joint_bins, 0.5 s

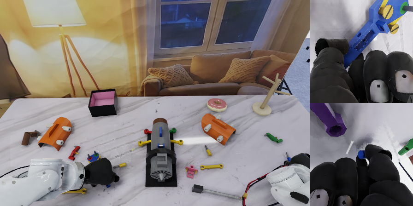R joints -52 -29 1 -75 68 23 -67, 438 -547 21, 60 -3 -80, 13 99 6, 9, tips -49 -119 188, -38 -135 193, -50 -116 104, -25 -109 113, -14 -106 108. L joints 72 -31 -34 -102 91 -25 -1, 376 188 25, 12 10 -99, 60 -80 0, 19, tips -18 122 207, -6 138 204, -23 116 122, -2 109 119, 11 106 111. Camera 88 -19 703, 71 2 -70, 1 -100 -2

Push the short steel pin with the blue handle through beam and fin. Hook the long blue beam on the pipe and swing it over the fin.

142 176 134 78 112 102 181 0 128 128 128 128 128 128 128 128 128 128 128 128 128 128 128 96 121 124 103 141 88 126 0 128 128 128 128 128 128 128 128 128 128 128 128 128 128 128
